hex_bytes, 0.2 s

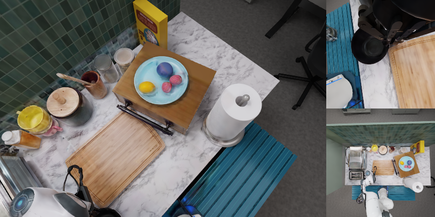R -286 868 -130, 16 97 -20, -55 25 79, 8. Camera 938, -1 94 35, 100 1 0

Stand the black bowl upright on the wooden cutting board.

7AC8C1721800800800FFF
